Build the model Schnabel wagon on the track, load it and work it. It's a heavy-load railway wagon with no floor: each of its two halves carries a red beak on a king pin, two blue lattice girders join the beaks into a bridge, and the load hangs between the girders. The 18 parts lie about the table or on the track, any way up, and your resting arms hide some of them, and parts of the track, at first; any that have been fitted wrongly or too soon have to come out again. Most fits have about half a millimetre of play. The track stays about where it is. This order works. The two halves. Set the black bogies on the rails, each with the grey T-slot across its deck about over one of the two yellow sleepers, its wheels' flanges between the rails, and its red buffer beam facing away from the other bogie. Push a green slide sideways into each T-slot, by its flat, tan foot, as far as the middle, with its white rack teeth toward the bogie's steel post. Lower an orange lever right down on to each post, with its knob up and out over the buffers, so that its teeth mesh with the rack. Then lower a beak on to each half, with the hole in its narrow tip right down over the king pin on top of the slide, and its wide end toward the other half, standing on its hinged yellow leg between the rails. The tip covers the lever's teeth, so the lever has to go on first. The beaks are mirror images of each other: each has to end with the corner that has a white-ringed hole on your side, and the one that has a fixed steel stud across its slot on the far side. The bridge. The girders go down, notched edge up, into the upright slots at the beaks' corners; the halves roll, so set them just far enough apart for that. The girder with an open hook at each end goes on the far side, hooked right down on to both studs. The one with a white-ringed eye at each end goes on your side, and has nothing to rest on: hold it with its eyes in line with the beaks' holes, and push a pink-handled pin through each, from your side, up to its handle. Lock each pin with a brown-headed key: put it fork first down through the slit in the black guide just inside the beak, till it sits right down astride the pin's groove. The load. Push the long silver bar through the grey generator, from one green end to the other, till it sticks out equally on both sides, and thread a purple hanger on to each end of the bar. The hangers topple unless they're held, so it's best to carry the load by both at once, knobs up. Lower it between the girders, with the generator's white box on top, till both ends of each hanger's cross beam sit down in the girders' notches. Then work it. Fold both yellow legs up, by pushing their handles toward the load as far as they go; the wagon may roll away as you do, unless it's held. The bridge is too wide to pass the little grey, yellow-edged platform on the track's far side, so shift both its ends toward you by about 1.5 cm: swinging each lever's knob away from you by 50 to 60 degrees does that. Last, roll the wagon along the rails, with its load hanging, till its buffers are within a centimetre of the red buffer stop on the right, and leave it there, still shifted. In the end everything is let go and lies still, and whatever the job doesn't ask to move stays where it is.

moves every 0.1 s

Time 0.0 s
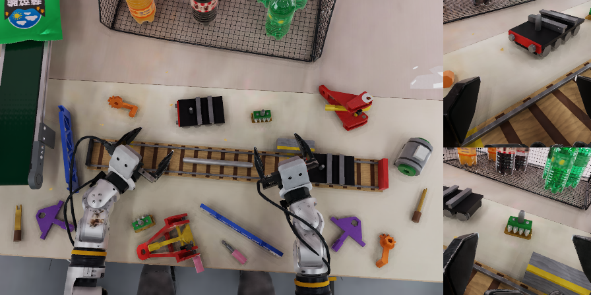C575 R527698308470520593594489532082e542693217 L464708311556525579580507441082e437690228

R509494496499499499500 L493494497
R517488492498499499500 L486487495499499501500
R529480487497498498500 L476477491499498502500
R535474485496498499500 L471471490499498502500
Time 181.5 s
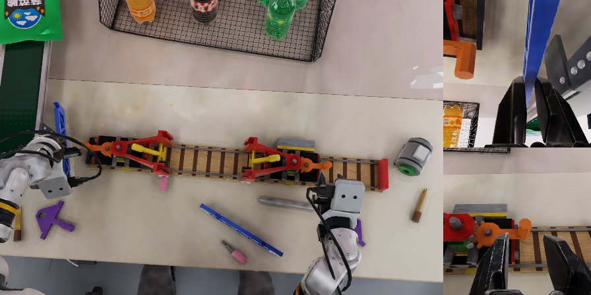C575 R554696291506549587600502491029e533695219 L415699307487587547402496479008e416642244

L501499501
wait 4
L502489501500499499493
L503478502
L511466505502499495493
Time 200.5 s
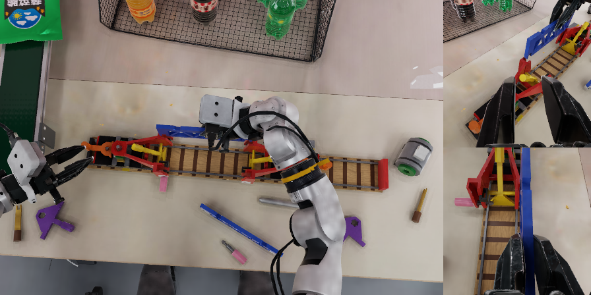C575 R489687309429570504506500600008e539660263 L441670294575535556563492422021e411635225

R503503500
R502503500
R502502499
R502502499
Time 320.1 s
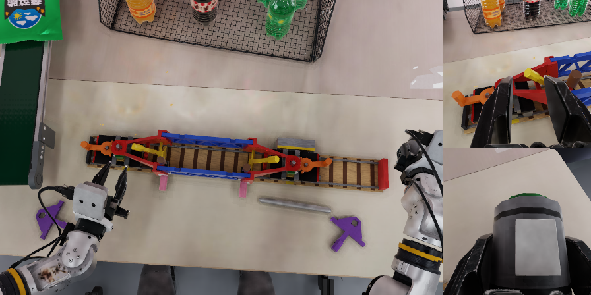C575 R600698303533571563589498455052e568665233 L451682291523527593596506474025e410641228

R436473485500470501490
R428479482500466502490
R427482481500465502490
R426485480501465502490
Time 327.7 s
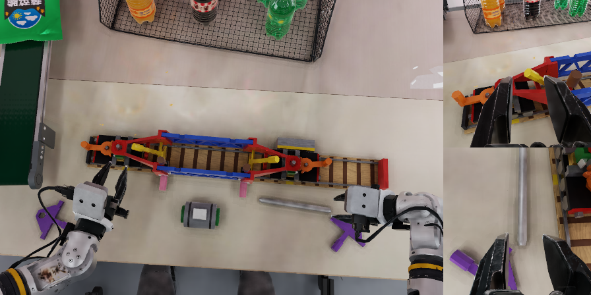C575 R556703274438578509514499599028e573656225 L451682291523527593596506474026e410641228

R507513498499501497500
R506507499
R506504498
R505503498
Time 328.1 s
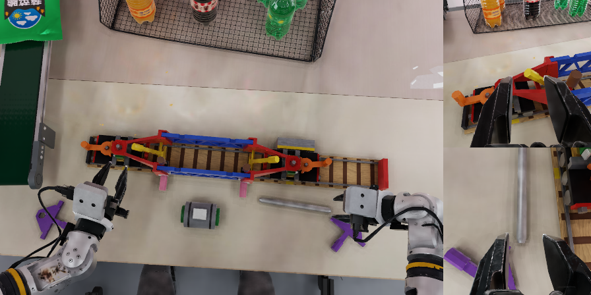C575 R557705274439579509514499599028e572657226 L451682291523527593596506474026e410641228

R504503498
R505503498
R504502498
R503501498
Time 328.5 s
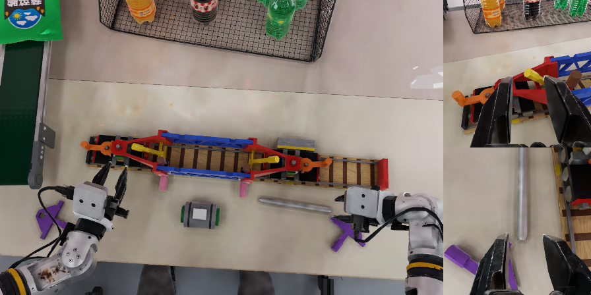C575 R557706274440579509514499599028e572658226 L451682291523527593596506474026e410641228

hold
hold
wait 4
R493512501
R488522501
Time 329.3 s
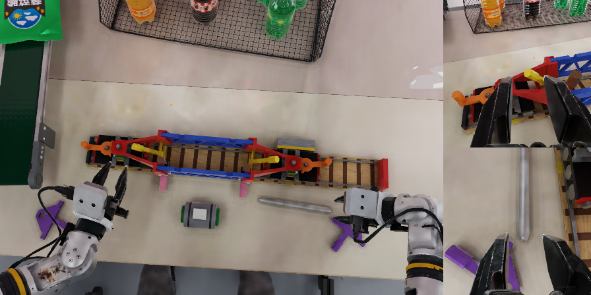C575 R557708274440579509515500599028e572658226 L451682291523527593596506474026e410641228

R489523501
R492516500
R494511501
R493509501
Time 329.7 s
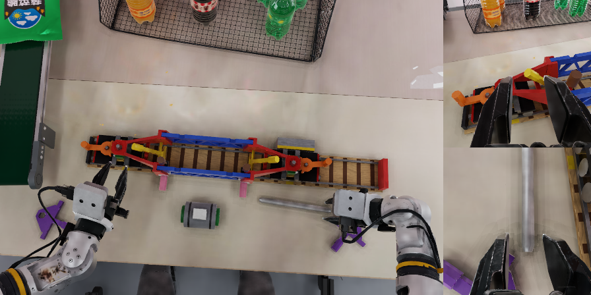C575 R554713274440580509514500599028e571661226 L451682291523527593596506474026e410641228

R493509501
R495506502
R495503501
R496502501500500500472
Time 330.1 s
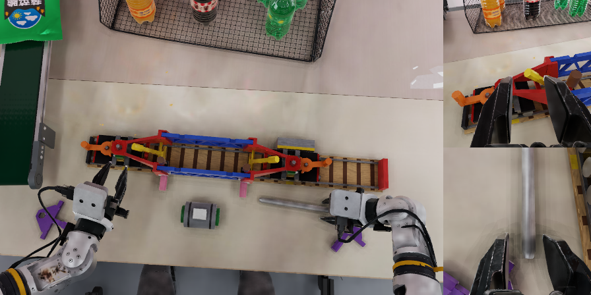C575 R553715274440580509515500599028e571662226 L451682291523527593596506474026e410641228

R497501501500500500472
R498501501500500500486
R498501500500500500490
R498501500500500500490
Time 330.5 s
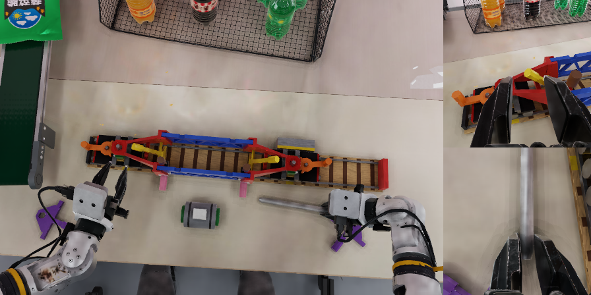C575 R553715274440580509515500599011e571662226 L451682291523527593596506474026e410641228

R498501500500500500490
R499489499
R499476499
R499479499
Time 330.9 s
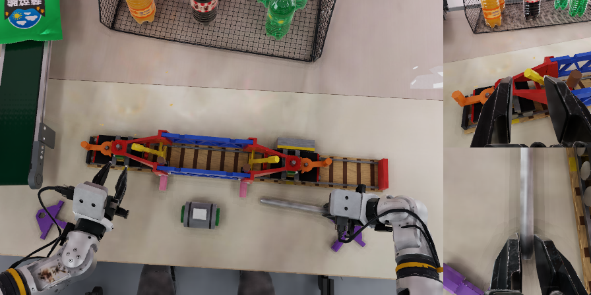C575 R553711274442581509515500599011e572660226 L451682291523527593596506474026e410641228

R496485502
R497494502
R499495502
R500495502
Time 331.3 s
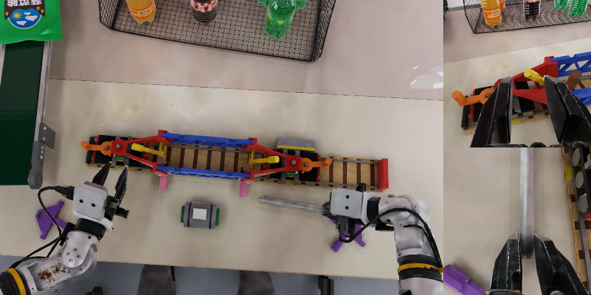C575 R553710274441581508515500599011e572658225 L451682291523527593596506474026e410641228

R500495502
R500496502
R500498501
hold
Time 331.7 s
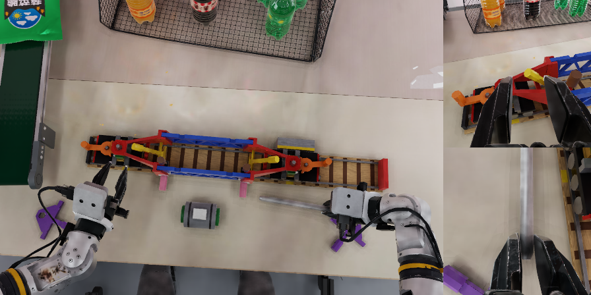C575 R552709274441580509515500599011e572658225 L451682291523527593596506474026e410641228

hold
hold
R493493496500499500490 L502488500501502500540
R486485491500498500490 L504476500502503500540
R472489484500496501490 L513463499504510501528
